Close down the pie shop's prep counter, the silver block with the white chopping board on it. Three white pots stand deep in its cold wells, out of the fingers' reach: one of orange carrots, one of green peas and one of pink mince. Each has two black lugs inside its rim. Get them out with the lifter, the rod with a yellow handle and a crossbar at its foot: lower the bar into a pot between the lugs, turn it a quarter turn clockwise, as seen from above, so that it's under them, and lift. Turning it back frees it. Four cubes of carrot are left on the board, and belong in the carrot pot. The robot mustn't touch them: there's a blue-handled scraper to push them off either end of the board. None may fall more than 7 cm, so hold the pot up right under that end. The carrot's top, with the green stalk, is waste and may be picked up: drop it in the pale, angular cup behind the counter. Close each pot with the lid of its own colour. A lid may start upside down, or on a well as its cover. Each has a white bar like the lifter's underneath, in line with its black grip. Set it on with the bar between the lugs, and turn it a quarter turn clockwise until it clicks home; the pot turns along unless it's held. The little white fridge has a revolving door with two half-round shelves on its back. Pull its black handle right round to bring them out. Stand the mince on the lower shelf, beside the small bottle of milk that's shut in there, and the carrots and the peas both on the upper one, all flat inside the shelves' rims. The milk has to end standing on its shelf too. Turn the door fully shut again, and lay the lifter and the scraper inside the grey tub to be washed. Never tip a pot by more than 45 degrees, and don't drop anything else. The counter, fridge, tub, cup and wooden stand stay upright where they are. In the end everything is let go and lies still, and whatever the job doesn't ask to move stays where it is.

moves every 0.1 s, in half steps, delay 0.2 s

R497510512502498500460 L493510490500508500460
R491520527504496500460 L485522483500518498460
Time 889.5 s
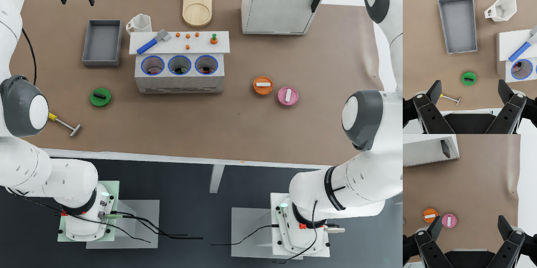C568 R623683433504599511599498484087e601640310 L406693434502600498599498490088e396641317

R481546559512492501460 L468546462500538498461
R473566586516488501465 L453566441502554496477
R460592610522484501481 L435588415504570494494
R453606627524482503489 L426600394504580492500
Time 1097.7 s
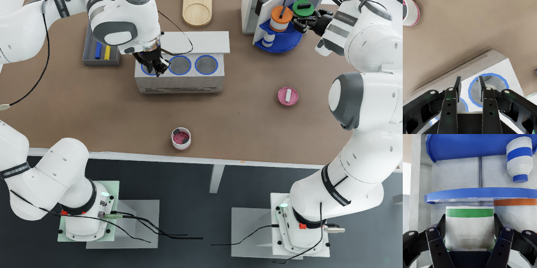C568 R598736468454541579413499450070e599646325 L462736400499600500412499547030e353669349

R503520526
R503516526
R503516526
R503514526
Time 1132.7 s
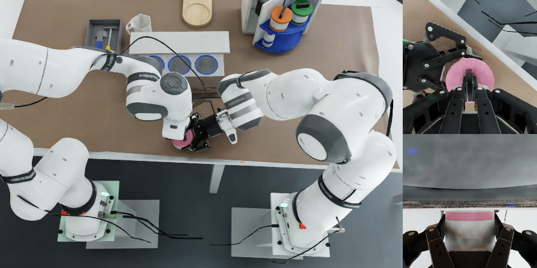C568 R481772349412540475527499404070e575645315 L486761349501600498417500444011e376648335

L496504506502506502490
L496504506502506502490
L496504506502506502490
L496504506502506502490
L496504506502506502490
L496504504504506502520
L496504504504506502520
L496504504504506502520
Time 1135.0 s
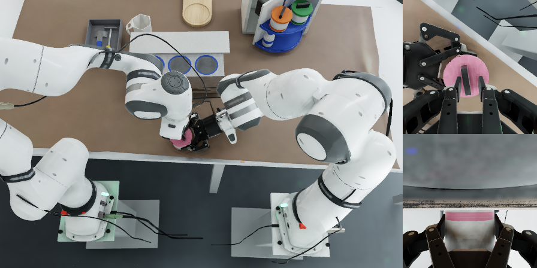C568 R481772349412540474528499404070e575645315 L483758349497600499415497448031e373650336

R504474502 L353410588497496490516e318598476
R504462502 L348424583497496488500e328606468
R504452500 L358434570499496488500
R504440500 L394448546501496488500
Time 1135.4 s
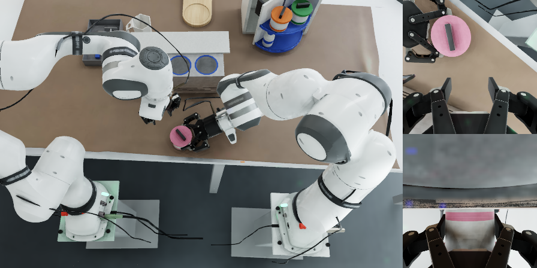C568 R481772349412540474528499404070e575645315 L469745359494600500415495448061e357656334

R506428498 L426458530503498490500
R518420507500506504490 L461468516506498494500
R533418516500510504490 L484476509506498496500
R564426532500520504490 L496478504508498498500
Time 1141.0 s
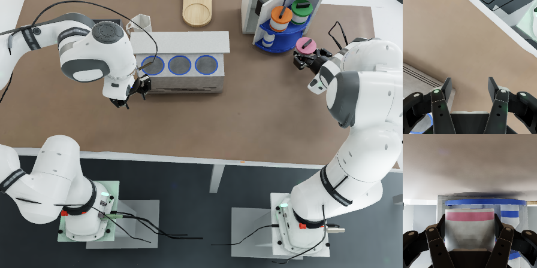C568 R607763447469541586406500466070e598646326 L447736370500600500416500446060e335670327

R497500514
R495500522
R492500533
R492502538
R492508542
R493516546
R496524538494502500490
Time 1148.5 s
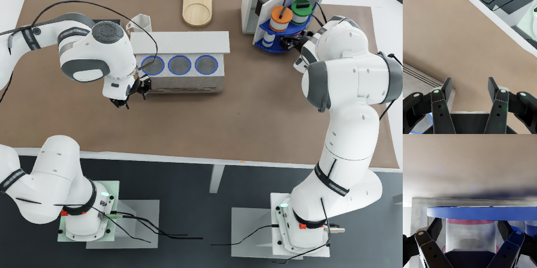C568 R598768474469541586406499467087e591658343 L447736370500600500416500446060e335670327

R498496496
R498496496
R498496496
R498496496
R500494494
R500492494
R501486488
R503482484
R506478472
R510476461
R513474445
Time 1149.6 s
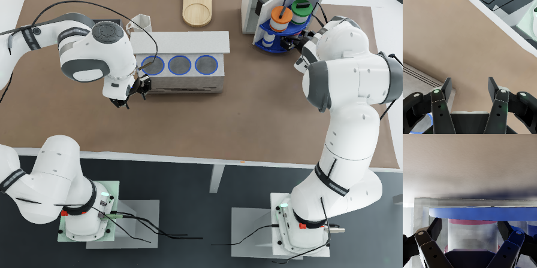C568 R598768474470541586406499467087e591658343 L447736370500600500416500446060e335670327

R516474435
R518472419
R517470407500496498500
R498452394494494494460
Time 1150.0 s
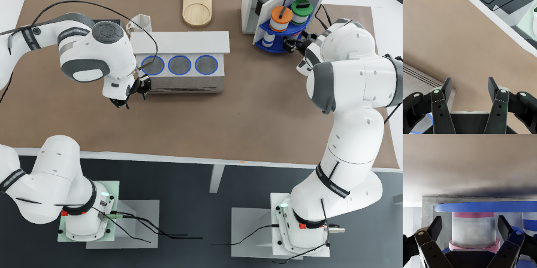C568 R601766469471541586405499468087e593655340 L447736370500600500416500446060e335670327

R478434385487492491460
R445408385477490485460
R418390386471488482465
R403382405467486482481
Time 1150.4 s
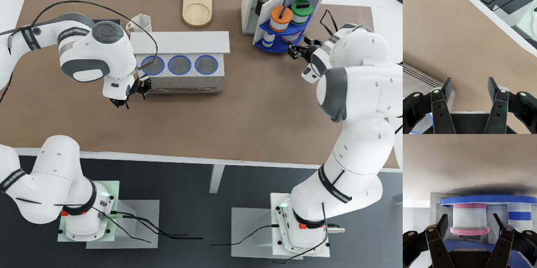C568 R602762457471545584406501467063e595648329 L447736370500600500416500446060e335670327

R403386421467486482489
R423404444471490484500
R440426461475494485500
R457446474477494489500
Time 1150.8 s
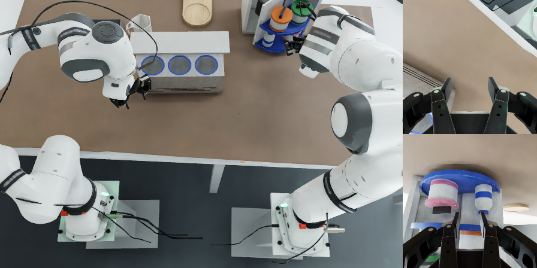C568 R588745445470562573409504459036e596640311 L447736370500600500416500446060e335670327

R473466479483498491500
R475466483483498491500
R471458490483496491500
R473458489484496493500
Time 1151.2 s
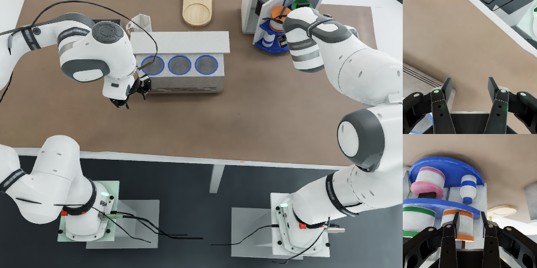C568 R580736443472572564411506455036e597639304 L447736370500600500416500446060e335670327

R464446494479494491500
R454432509473492487500
R445416525467490484500
R445412547465490484500
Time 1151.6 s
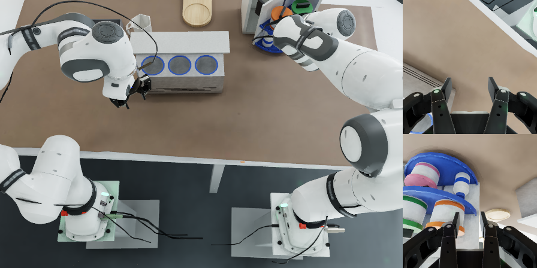C568 R574731443474579555414506450036e597638301 L447736370500600500416500446060e335670327

R452418565465490482500
R463440588469492484500
R470462604471494484500
R478482611475496483500
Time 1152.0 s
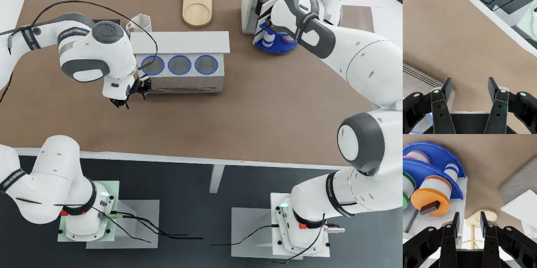C568 R565718444475588540418503443036e596638302 L447736370500600500416500446060e335670327

R482492611477496485500
R486506599481498487500
R491516587487500489500
R498524564491504488500
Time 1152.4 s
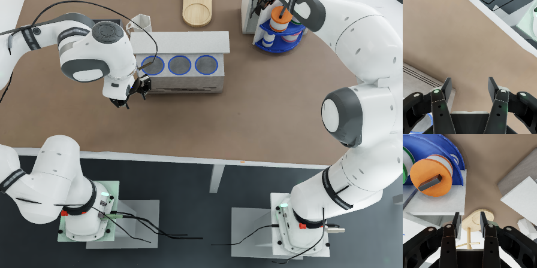C568 R560711455478594526422499437036e592643319 L447736370500600500416500446060e335670327

R500526544495506490500
R503518526498506492500
R505508516498506492500
R507502510500506494500
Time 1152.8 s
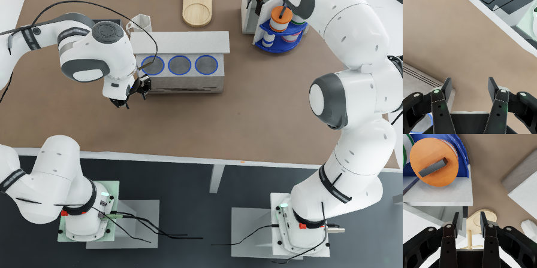C568 R558714464480596521423498436036e590649331 L447736370500600500416500446060e335670327

R506500508500506494500
R506504508500506494500
R508504508500506494500
R504504508500504494500
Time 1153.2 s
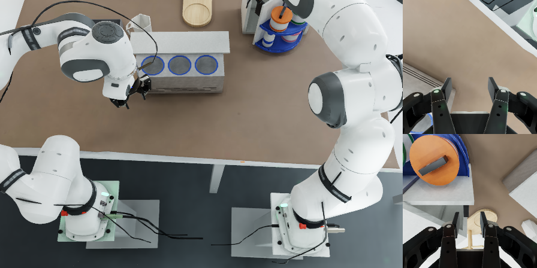C568 R558714465480596521423498436036e590650332 L447736370500600500416500446060e335670327

R502504506
R500504504
R498502502
hold
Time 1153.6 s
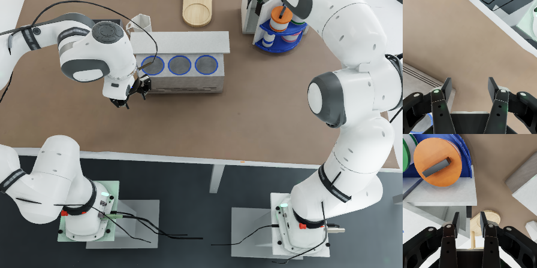C568 R559714466483596521422500438036e589650333 L447736370500600500416500446060e335670327

hold
hold
hold
hold
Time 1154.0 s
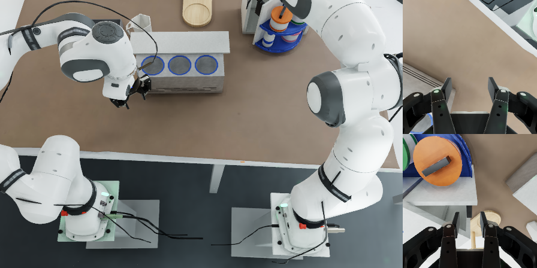C568 R558715466483596521422500438036e589651333 L447736370500600500416500446060e335670327

hold
R502504500
R502508500
R500518502
R498528504
R496538506
R494542508
R494534508
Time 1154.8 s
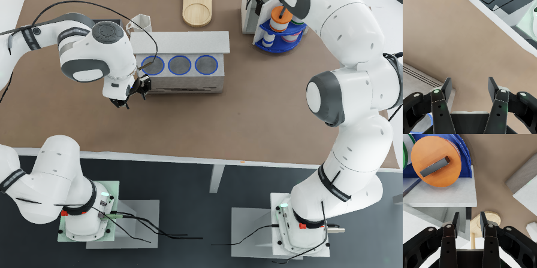C568 R558716466483597520422499438036e589651334 L447736370500600500416500446060e335670327

R496526506
R498516504
R500508502
R502504502
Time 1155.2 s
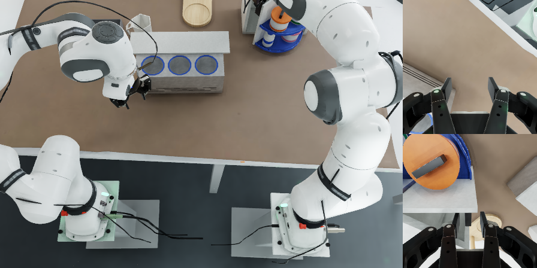C568 R557721467484597519422499437036e588652336 L447736370500600500416500446060e335670327

R502504502
R502504502
R502504498
R500502496500500500464
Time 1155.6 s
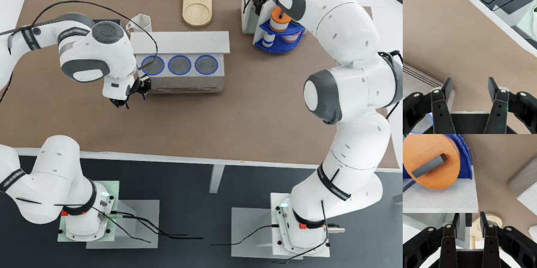C568 R557721467484597520422499438036e588652336 L447736370500600500416500446060e335670327

R500500494500500500464
R500496494500500502464
R500496494500500502480
R500496494500500502489
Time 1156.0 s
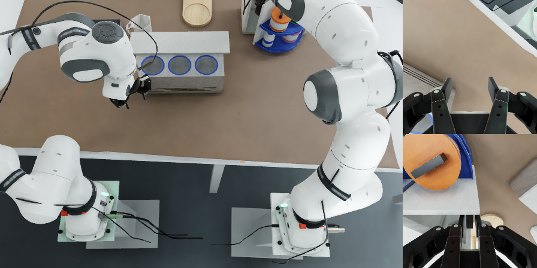C568 R557723468484597521422500438016e588652336 L447736370500600500416500446060e335670327

R500496494500500502489
R500496494500500502489
R500496494
R500496494
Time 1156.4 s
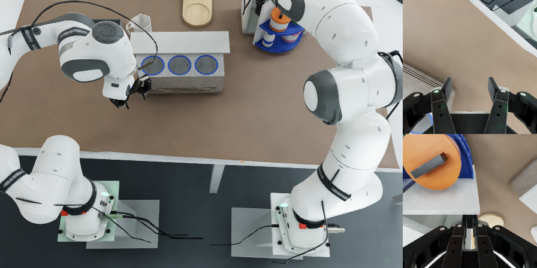C568 R557723468484596521422500438011e588652335 L447736370500600500416500446060e335670327

R500496496
R500496496
R502498494498496500490
R501498490498492500490
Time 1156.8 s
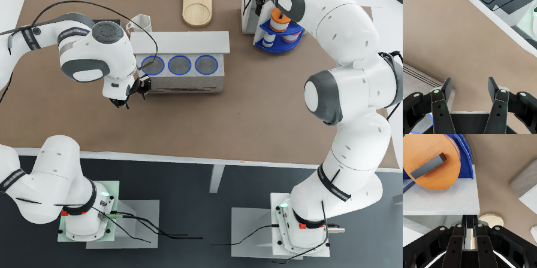C568 R557723468484596521422500438011e588652335 L447736370500600500416500446060e335670327

R507502482496480498490
R512506471494470496490
R520508463492460492490
R526510458489452491490
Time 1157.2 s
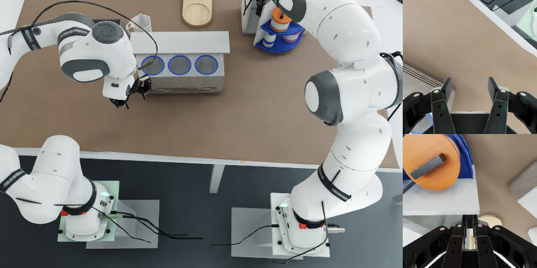C568 R558723466483596520424500434011e589651334 L447736370500600500416500446060e335670327

R535510452487442487490
R543510450487436483490
R551510451487430481490
R556510455489428477490
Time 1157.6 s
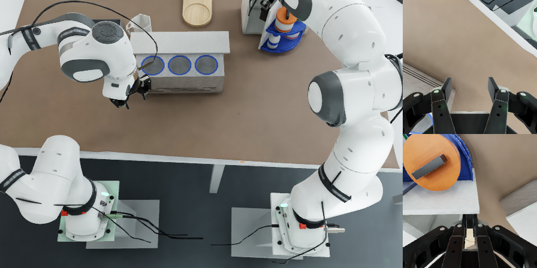C568 R562723460483598512443501418011e590650333 L447736370500600500416500446060e335670327

R562508460490428472490
R564508464492428470490
R567508472494428468490
R569508476496428468490
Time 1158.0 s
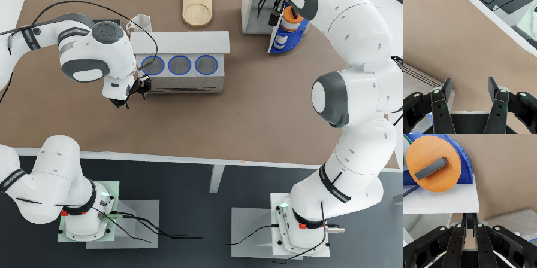C568 R570723454490599504475501403011e591649332 L447736370500600500416500446060e335670327

R573508484498426468490
R578508490500426470490
R576508496502428472490
R574508502504432472490
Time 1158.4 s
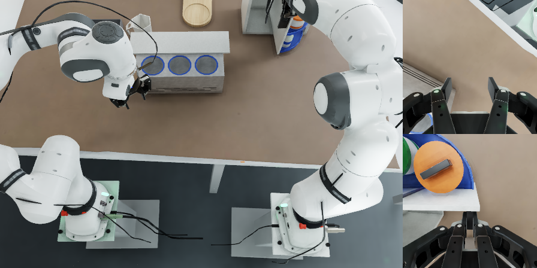C568 R580723450502600502511502401011e592648330 L447736370500600500416500446060e335670327

R575508510509430473490
R575508516511430473490
R575508524511428475490
R574508530513428477490
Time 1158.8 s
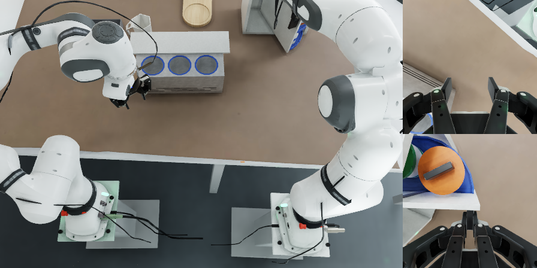C568 R590723451511599508545502411011e594646327 L447736370500600500416500446060e335670327

R570506538513426479490
R569506544513424481490
R563506551511422483490
R557506557511422485490
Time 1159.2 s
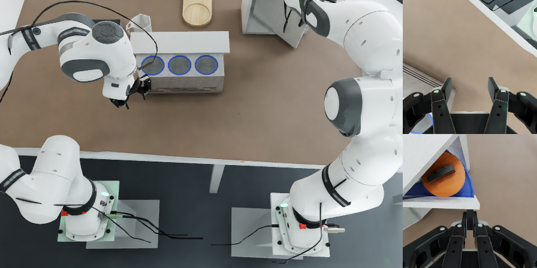C568 R600723455514597519574503433011e596645323 L447736370500600500416500446060e335670327

R549506557509428489490
R543506560506430492490
R535506556504440494490
R529506554502446494490
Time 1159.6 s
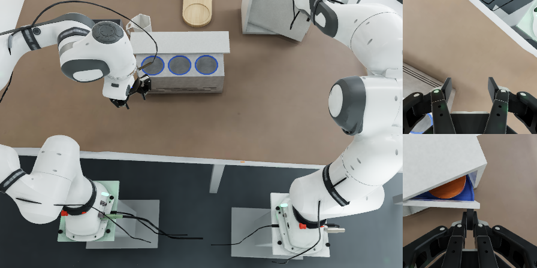C568 R607723462509595531594503465012e598645324 L447736370500600500416500446060e335670327

R525506553500452494490
R523508553498454494490
R519508545498462494490
R514508539498468496490
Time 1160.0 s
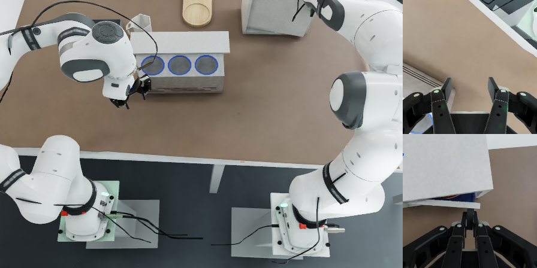C568 R611723468502594535599502489012e600646327 L447736370500600500416500446060e335670327

R512508529496478496490
R509508524496486498490
R507508520496490498490
R507508518496492498490
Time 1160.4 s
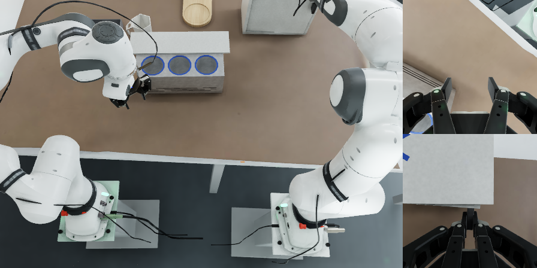C568 R612723471499593536600501501012e601648330 L447736370500600500416500446060e335670327

R507508518496492498490
R507508518496492498490
R507508516496494498490
R507508512
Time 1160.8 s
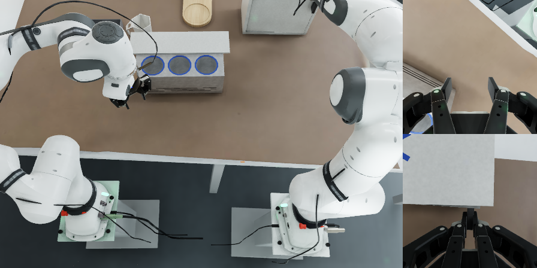C568 R612723472499594535600500503012e601648330 L447736370500600500416500446060e335670327

R505508510
R504508506
R504508506
R504508506
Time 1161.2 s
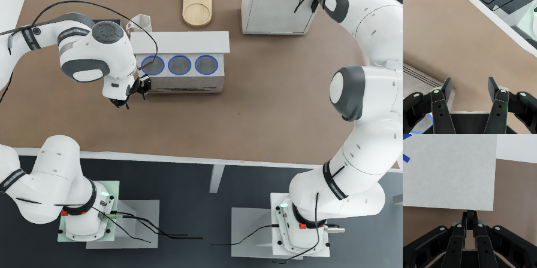C568 R612723473498594534600500505012e602649332 L447736370500600500416500446060e335670327

R504508506
R504508506
R504508506
R504508506
R504508506
R504506506
R504508506
R504504506
R504502504
R504498504502504500490
R504494502502506500490
R504492500502506500490
R504490500502508500490
R504490500502508500490
R504490500502508500490
R504490500502508500514
R504490500502508500514
R504490500502506498514
